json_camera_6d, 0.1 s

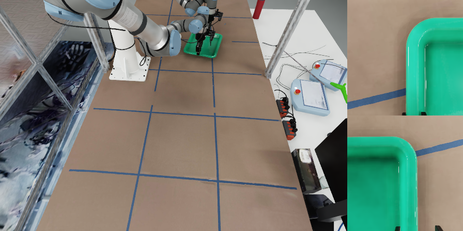R 193 -486 1492, 1 59 81, -32 77 -56, 47. L 296 -716 1686, 2 59 81, -32 77 -55, 22. Camera 982, -2 -59 -81
{"right": {"position": [0.193, -0.486, 1.492], "rotation": [0.948, 0.251, -0.198, -0.319, 0.767, -0.557], "gripper": 0.047}, "left": {"position": [0.296, -0.716, 1.686], "rotation": [0.947, 0.249, -0.205, -0.322, 0.771, -0.549], "gripper": 0.022}}

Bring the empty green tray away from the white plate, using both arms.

{"right": {"position": [0.195, -0.486, 1.504], "rotation": [0.948, 0.250, -0.196, -0.317, 0.769, -0.555], "gripper": 0.046}, "left": {"position": [0.296, -0.716, 1.686], "rotation": [0.947, 0.249, -0.205, -0.322, 0.771, -0.549], "gripper": 0.000}}
